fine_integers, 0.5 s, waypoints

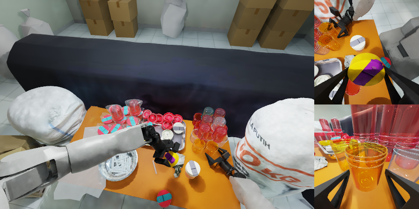R 548 -301 42, 86 50 -10, 50 -87 1, 89. L 434 -7 220, -30 -57 -77, -93 37 9, 80. Base. Camera 158 60 965, 66 1 -75, 0 -100 0
54803,-30143,4219,-20278,-5499,-18450,8936,43376,-714,21953,14341,-20375,4169,8011,0,0,0

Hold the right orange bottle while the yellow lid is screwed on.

55106,-29925,4242,-20266,-5398,-18532,8722,43366,-716,21948,14366,-20356,4186,3944,0,0,3
